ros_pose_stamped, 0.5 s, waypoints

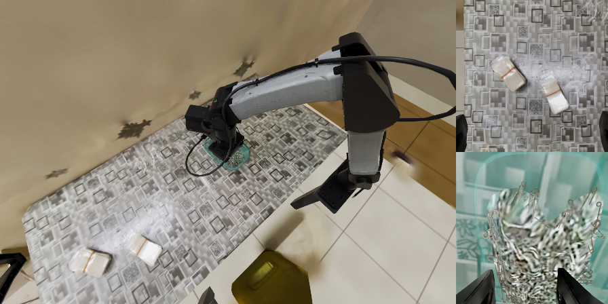R 323 -76 27, -2 -3 -100, 17 -99 2, 45. L 275 357 309, 44 0 -90, 0 -100 0, 98. Camera 129 85 545, 35 -29 -89, -64 -77 0
right_pose: {position: {x: 0.3228, y: -0.0763, z: 0.0273}, orientation: {x: 0.996, y: 0.085, z: -0.010, w: 0.012}}
right_gripper: {position: 0.0452}
left_pose: {position: {x: 0.2745, y: 0.3570, z: 0.3094}, orientation: {x: 0.974, y: 0.001, z: 0.227, w: 0.000}}
left_gripper: {position: 0.0982}

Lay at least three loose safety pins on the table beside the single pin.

right_pose: {position: {x: 0.3254, y: -0.0747, z: 0.0203}, orientation: {x: 0.997, y: 0.076, z: -0.004, w: 0.011}}
right_gripper: {position: 0.0441}
